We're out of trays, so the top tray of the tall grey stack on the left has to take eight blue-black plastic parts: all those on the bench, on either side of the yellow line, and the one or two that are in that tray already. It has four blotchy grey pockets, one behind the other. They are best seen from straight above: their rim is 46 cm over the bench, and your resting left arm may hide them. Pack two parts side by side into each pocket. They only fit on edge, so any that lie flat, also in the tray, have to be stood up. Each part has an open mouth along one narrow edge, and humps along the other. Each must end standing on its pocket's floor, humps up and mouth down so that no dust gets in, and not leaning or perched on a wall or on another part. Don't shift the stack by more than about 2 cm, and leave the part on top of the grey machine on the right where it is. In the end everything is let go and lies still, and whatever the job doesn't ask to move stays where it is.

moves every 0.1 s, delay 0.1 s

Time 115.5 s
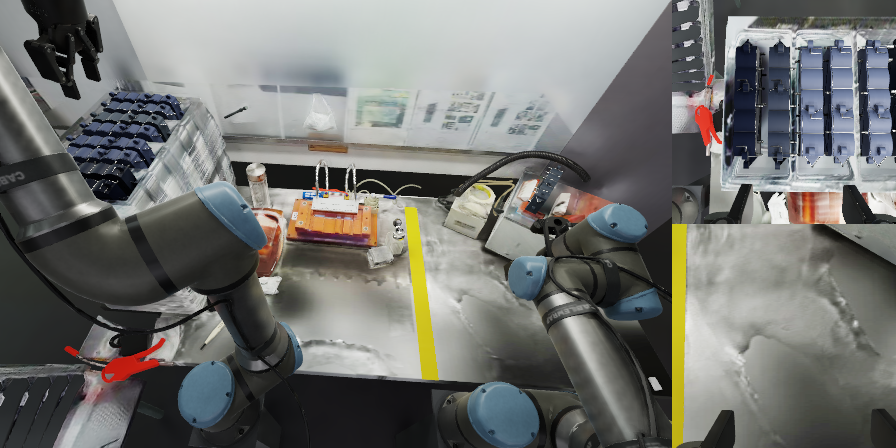C550 R628680354502598520600500494088 L388572387474596502506500600061

hold
hold
hold
hold
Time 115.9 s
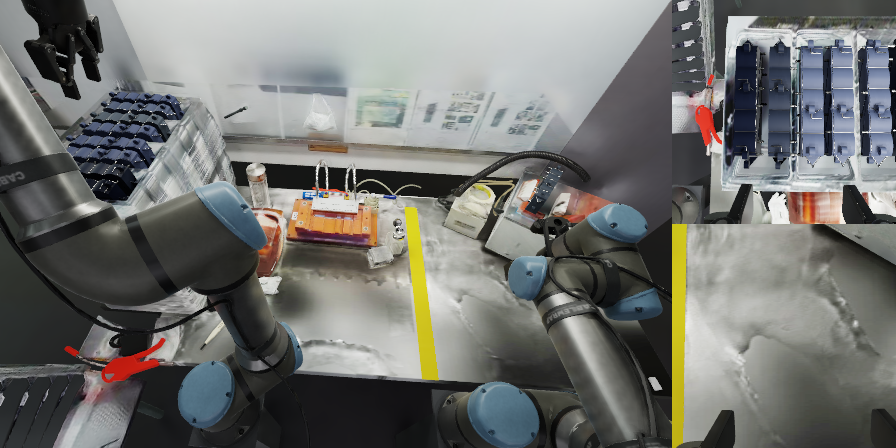C550 R628680354502598520600500494088 L388572387474596502506500600061

hold
hold
hold
hold
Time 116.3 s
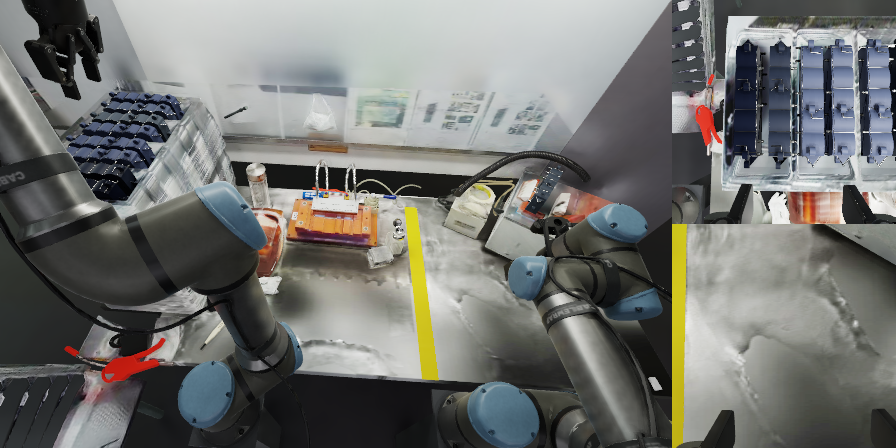C550 R628680354502598520600500494088 L388572387474596502506500600061

hold
hold
hold
hold
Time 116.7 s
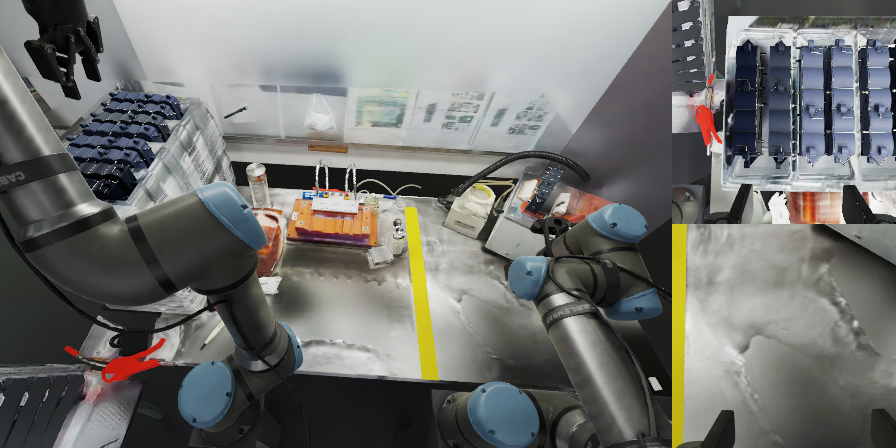C550 R628680354502598520600500494088 L388572387474596502506500600061

done
